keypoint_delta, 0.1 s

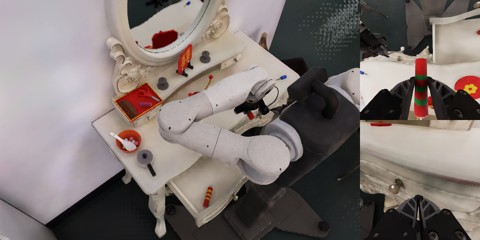R 468 1283 840, -73 54 43, 51 0 86, 0. L 272 1032 685, 7 98 18, -80 16 -57, 22. Camera 1357, 0 85 52, 100 0 0

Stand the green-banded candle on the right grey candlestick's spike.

R500500500500500500500500500 L494513550504493528468500504
